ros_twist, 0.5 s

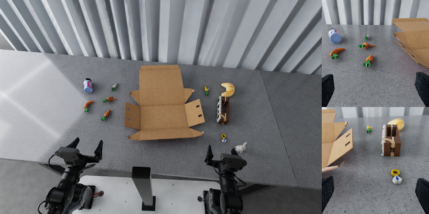R 188 -312 89, 96 -7 -27, -9 -99 -7, 100. L 188 268 111, 98 -11 -18, -10 -99 3, 100. Camera -100 -31 834, 56 -1 -83, 3 -100 3

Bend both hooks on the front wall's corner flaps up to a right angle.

right_twist: {linear: {x: 0.134, y: 0.060, z: 0.013}, angular: {x: -0.28, y: 0.85, z: 0.53}}
right_gripper: {position: 0.023}
left_twist: {linear: {x: 0.067, y: -0.142, z: -0.014}, angular: {x: 0.15, y: 0.99, z: -0.17}}
left_gripper: {position: 0.024}
